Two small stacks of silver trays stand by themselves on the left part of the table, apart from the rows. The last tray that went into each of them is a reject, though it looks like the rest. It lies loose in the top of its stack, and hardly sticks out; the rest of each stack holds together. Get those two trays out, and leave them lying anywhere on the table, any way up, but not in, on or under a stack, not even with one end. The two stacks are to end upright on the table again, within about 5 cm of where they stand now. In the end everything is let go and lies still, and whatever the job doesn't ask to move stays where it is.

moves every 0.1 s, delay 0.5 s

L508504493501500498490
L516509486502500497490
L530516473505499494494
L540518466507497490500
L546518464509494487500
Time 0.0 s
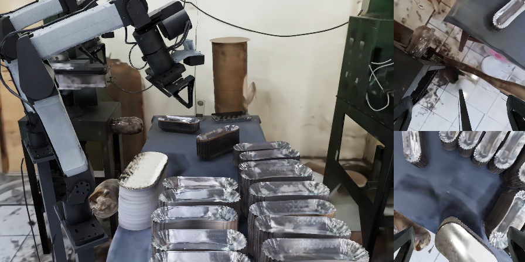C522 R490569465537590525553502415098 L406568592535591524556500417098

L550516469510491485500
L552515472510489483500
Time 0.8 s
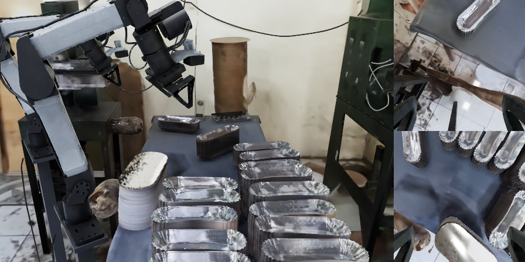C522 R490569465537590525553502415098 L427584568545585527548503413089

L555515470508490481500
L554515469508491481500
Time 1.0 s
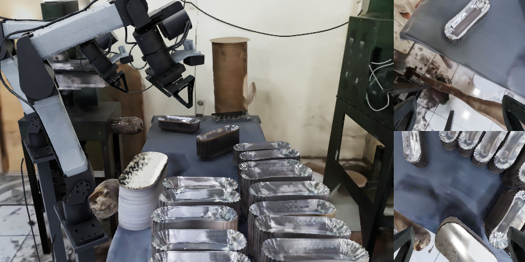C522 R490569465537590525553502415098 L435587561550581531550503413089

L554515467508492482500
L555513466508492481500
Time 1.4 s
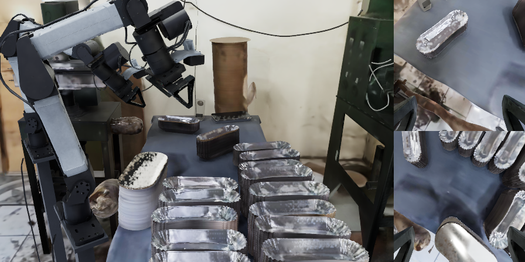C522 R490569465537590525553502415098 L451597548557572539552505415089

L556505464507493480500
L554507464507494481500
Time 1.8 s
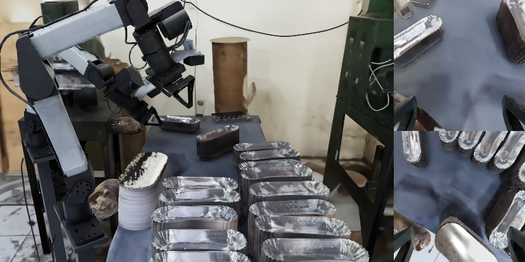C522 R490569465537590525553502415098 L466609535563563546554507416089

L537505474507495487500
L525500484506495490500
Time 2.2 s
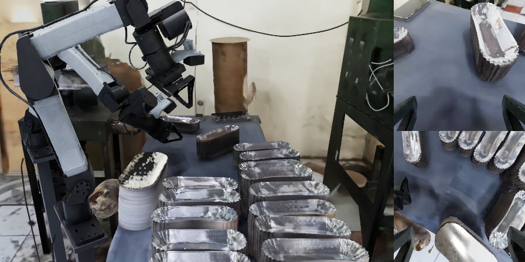C522 R490569465537590525553502415098 L484616522570550551557505418089

L504496500503497497500
L502497500503498498500
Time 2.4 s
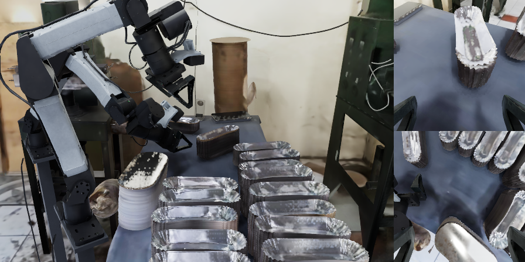C522 R490569465537590525553502415098 L491619516572544553558503419089

L501498500503498499500
L501499500503498499500
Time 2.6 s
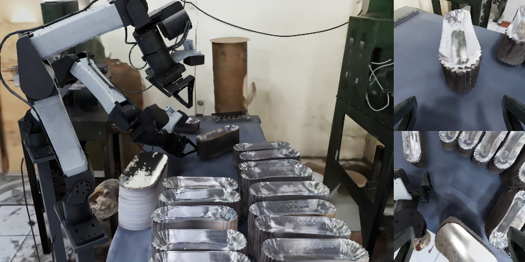C522 R490569465537590525553502415098 L495620513574540555559502419089

L500499500503498499500
L501500499
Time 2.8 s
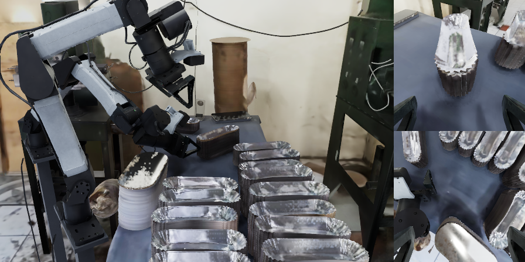C522 R490569465537590525553502415098 L496620512574537556560501420089

L505506503503499498500
L510512507504499497500
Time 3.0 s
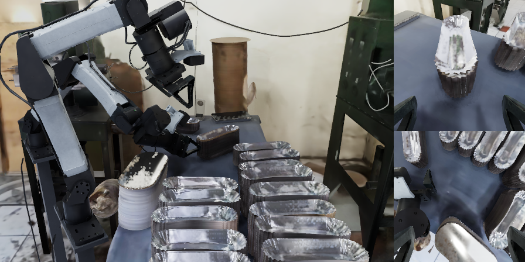C522 R490569465537590525553502415098 L496619512574537556560501420089

L518524516506498494500
L524534523508498493500
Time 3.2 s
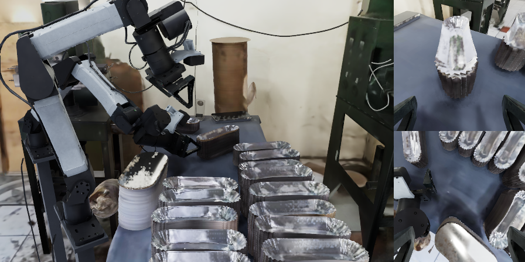C522 R490569465537590525553502415098 L496619513574537556560501420089

L529532531509497493500
L531523534508497493500
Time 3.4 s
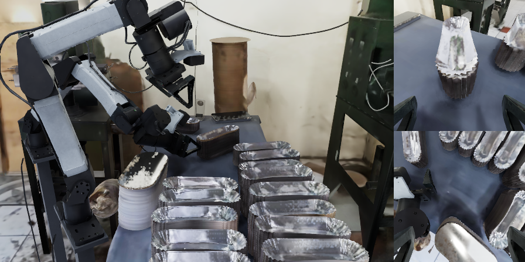C522 R490569465537590525553502415098 L496619513574536557560501420089

L530506528506498492500
L530491519504499491500
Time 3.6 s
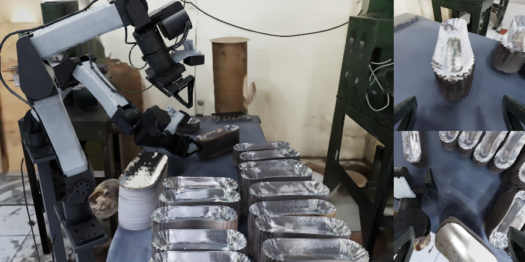C522 R490569465537590525553502415098 L498620512576534556560500420089

L524487511502500492500
L518492507502501495500
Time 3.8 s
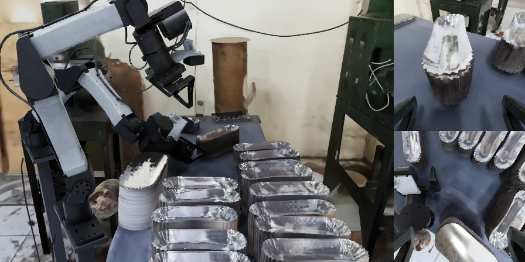C522 R490569465537590525553502415098 L501627514576531557559501420089

L510500504501501498494
L506505504501501500494
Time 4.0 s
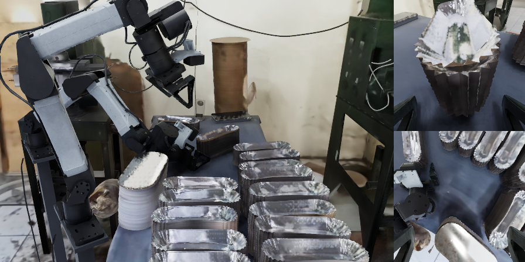C522 R490569465537590525553502415098 L505633521575528560561505421089

L504506504501500500488
L504505504501500500488
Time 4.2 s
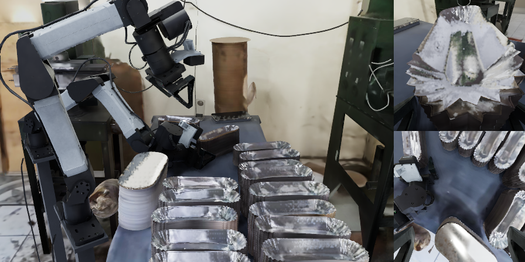C522 R490569465537590525553502415098 L509632524576523561562503422089

L504505504501500500488
L504505504500500500488
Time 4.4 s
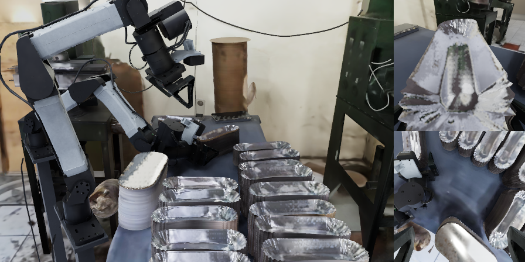C522 R490569465537590525553502415098 L511629524577520561562502422087

L504505504500500500488
L504505504500500500488
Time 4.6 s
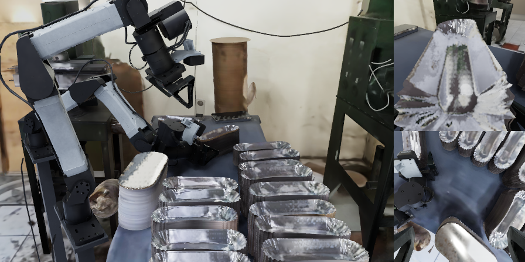C522 R490569465537590525553502415098 L512630524577520561562502421081

L504505504500500500488
L504505503500500500488
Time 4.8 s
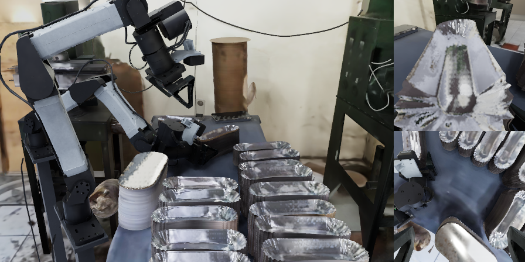C522 R490569465537590525553502415098 L512629524577520561561502421072

L504505503500500500494
L503505503500500500494
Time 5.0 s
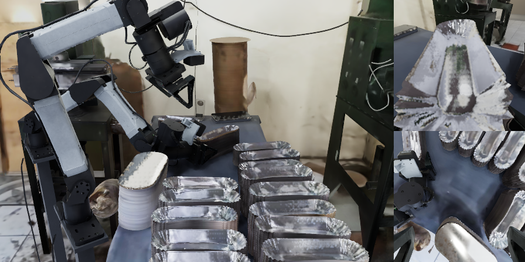C522 R490569465537590525553502415098 L512630524577520561561502421063

L502505503500500500494
L502505504500500500504
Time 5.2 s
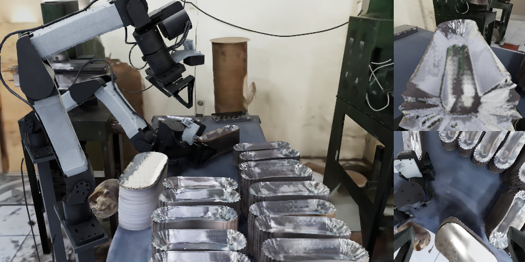C522 R490569465537590525553502415098 L512630524577520561561502421059

L502505504
L502505503
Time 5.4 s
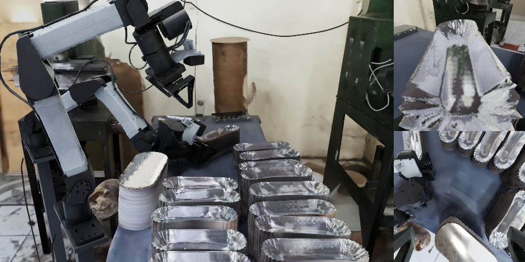C522 R490569465537590525553502415098 L512630524577520560561502421059

L502505503
L501497505
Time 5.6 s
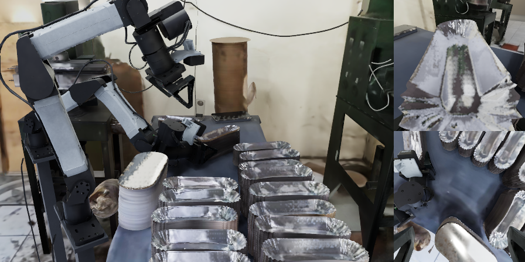C522 R490569465537590525553502415098 L512630524577520560561502421059

L500490506
L499485511494499496500
L499481517488500491500
L502481527476499483500
L506482536467498476500
L512483542457497470500
L516484542450497466500
L519484536446498464500
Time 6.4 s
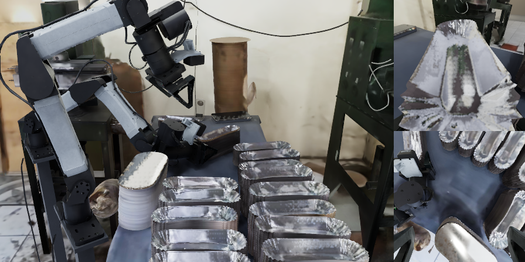C522 R490569465537590525553502415098 L512629524578520559561500421059

L519483530444498464500
L517489521446498466500
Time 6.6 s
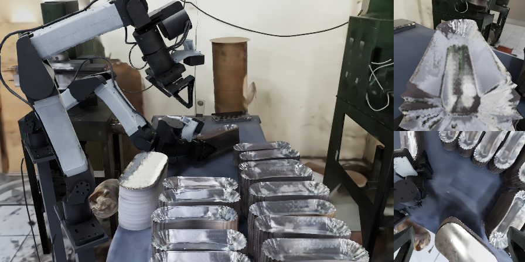C522 R490569465537590525553502415098 L512629528579522557560488421059

L516493514448498468500
L512496504453498471500
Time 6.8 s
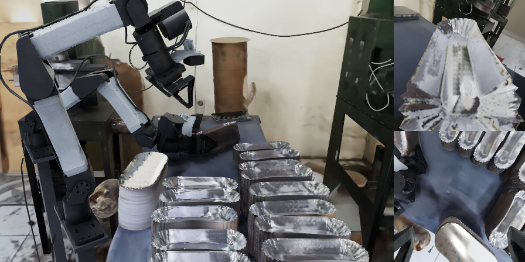C522 R490569465537590525553502415098 L514629535580522555559466427059

L509496498457498472500
L506496496465498475500
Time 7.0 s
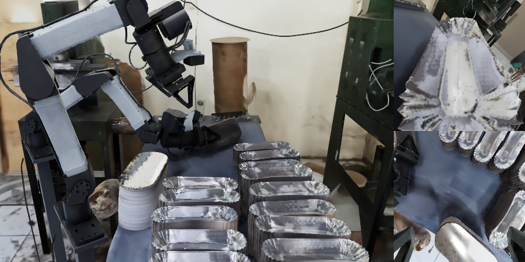C522 R490569465537590525553502415098 L516627542582522553554439441059

L505494497470498477500
L504491497476498480500
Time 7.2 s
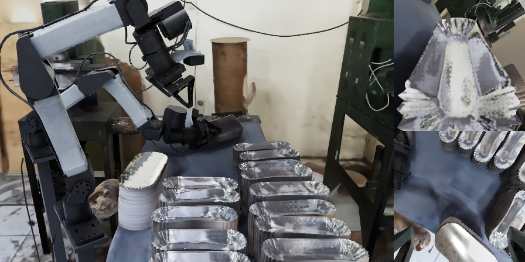C522 R490569465537590525553502415098 L518626547584521550544419460059

L504490497480498483500
L505488496484498486500
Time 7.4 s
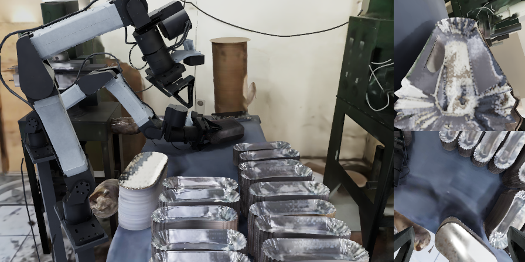C522 R490569465537590525553502415098 L519626548586521546533408480059

L506487495488498488500
L505488495492499490500
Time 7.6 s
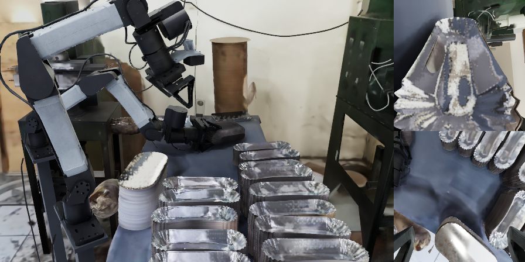C522 R490569465537590525553502415098 L520627548587520545524403496059

L504490497495499493500
L503491498496499494500
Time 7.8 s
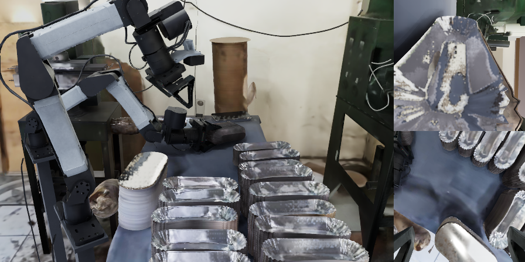C522 R490569465537590525553502415098 L520627548588518544517402507059

L502491498497499495500
L503491498498499495500
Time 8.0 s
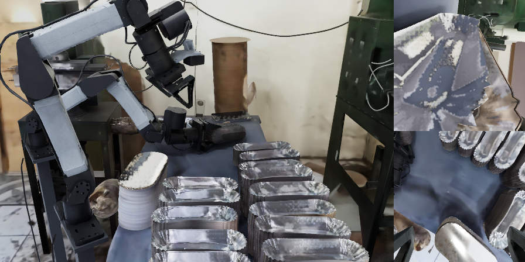C522 R490569465537590525553502415098 L520626548588517543512402514059

L502491498498499495500
L502492498498499495500
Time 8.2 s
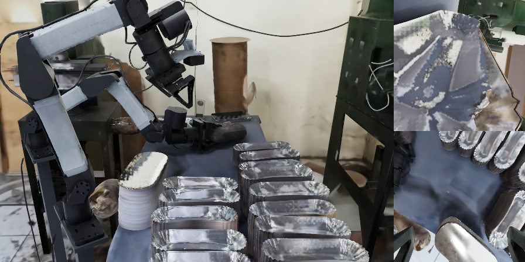C522 R490569465537590525553502415098 L521626548589516543509402518059

L502492498499499495500
L502492498499499495500
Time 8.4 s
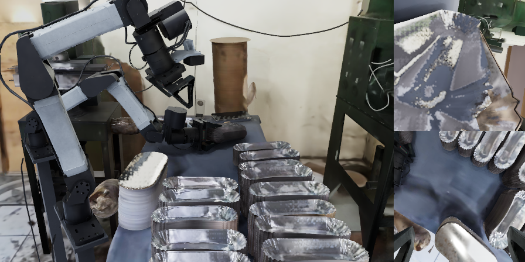C522 R490569465537590525553502415098 L521626548589516543509402518059

L502492498499499496500
L502492498499499496500
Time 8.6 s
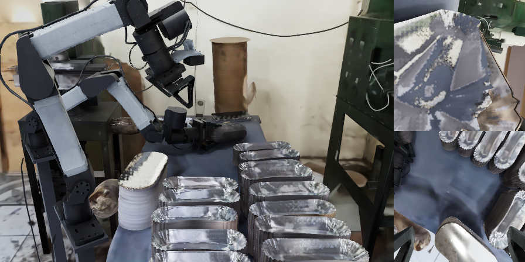C522 R490569465537590525553502415098 L521626548589516543508402519059

L502492499499499496500
L502492498499499496500
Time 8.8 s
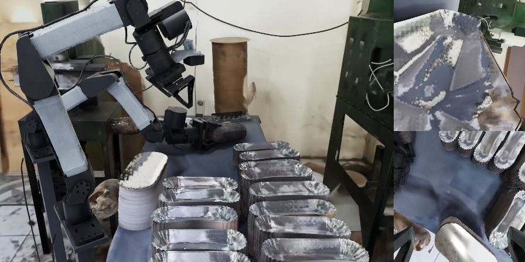C522 R490569465537590525553502415098 L521626548589516543508402519059

L506491491501500497500
L509490484502500498500
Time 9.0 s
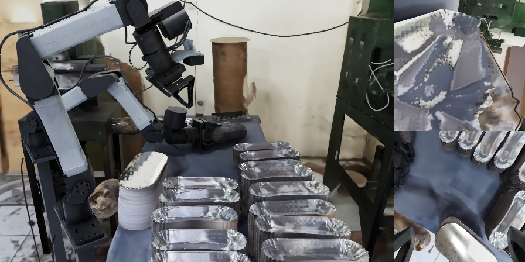C522 R490569465537590525553502415098 L521626548589516543508402519059

L508489475514501505500
L503490468526503512500
L494493467543504523500
L486496470556504531500
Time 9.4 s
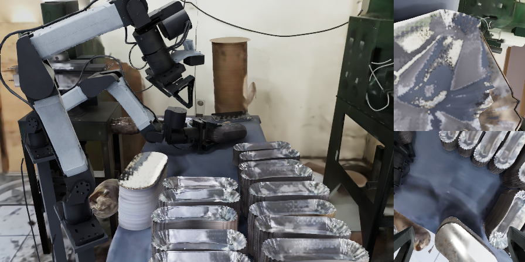C522 R490569465537590525553502415098 L521626548589516543508402519059

L481495474565503537500
L476493478569503541500
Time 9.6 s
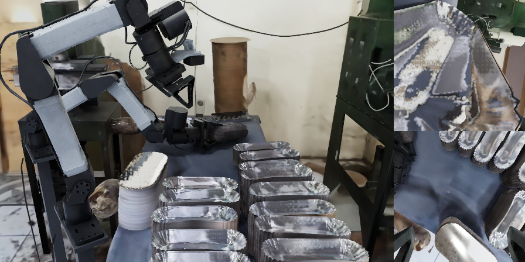C522 R490569465537590525553502415098 L522625546589515543508402518059

L475495481569501543500
L475498483567500543500
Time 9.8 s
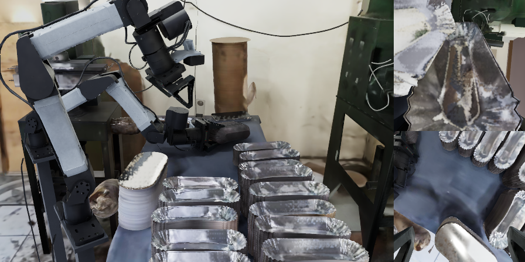C522 R490569465537590525553502415098 L523624541589515543514401506059

L480498489558499538500
L485498494551498534500
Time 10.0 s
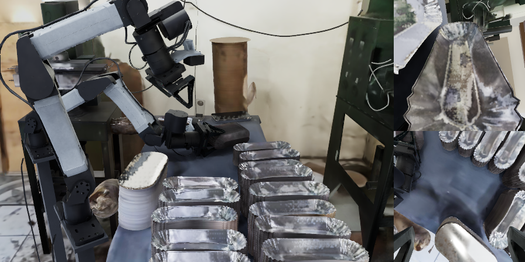C522 R490569465537590525553502415098 L521625535588517544528406480059

L492496499537497524500
L496499501528497518500
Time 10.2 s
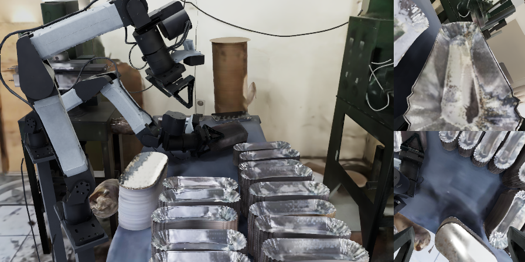C522 R490569465537590525553502415098 L519626531586519547543424451059

L498504501517497511500
L498510500511498507500
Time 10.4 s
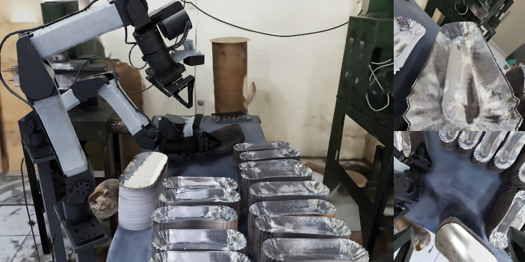C522 R490569465537590525553502415098 L516628527583521551555453431059

L498509499506498503500
L499504498504498501500
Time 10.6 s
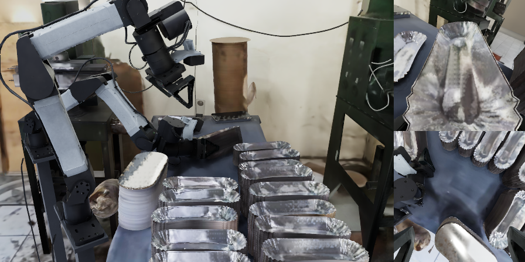C522 R490569465537590525553502415098 L514628525580522555559479422059

L498504498503498501524
L498505499502499501524
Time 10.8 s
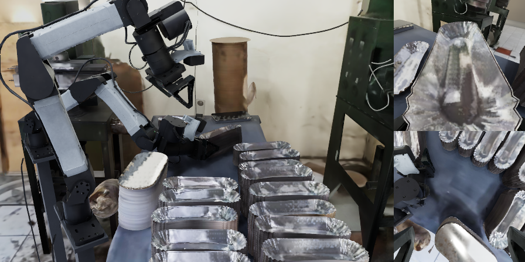C522 R490569465537590525553502415098 L514628525579521558561494421059

L498505499502499501515
L499504498
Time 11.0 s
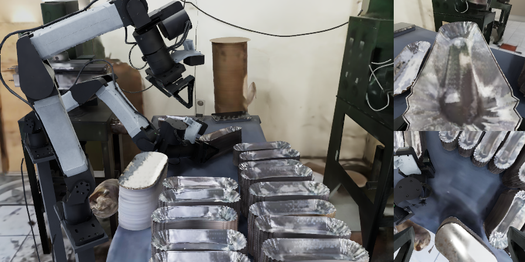C522 R490569465537590525553502415098 L514630525578521559561500421059

L499504498
L499504498
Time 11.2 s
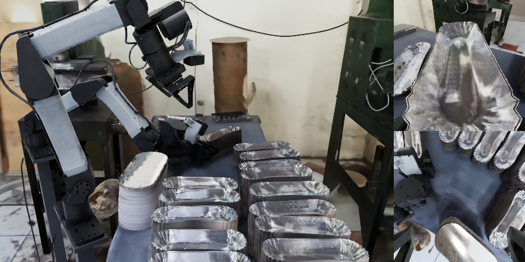C522 R490569465537590525553502415098 L514630525577520560561501421063

L499503498
L499503498
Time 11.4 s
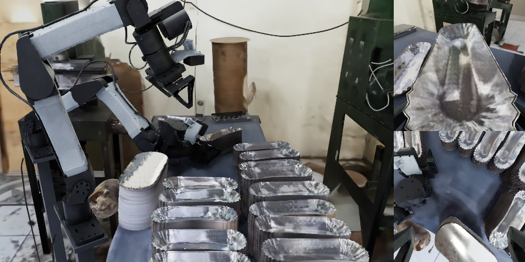C522 R490569465537590525553502415098 L514630525577520560561501421082

L499502498
L499501498
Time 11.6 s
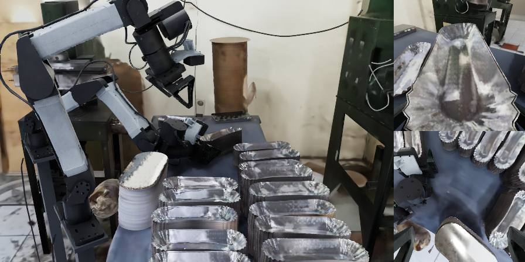C522 R490569465537590525553502415098 L514630525577520560561501421082

hold
hold
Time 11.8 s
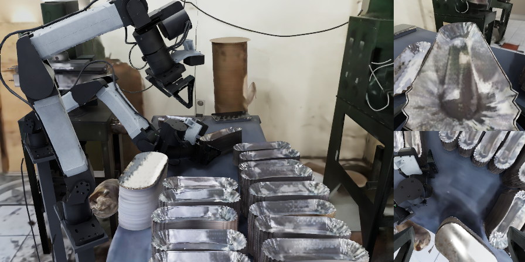C522 R490569465537590525553502415098 L514630525577521560561502421082

hold
hold
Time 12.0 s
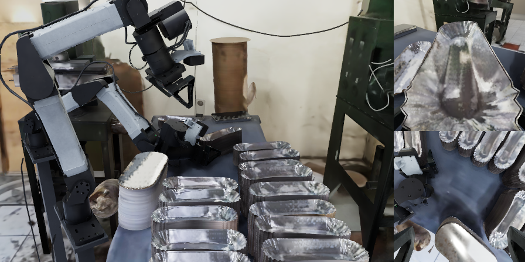C522 R490569465537590525553502415098 L514631526577520561562502421082

hold
hold
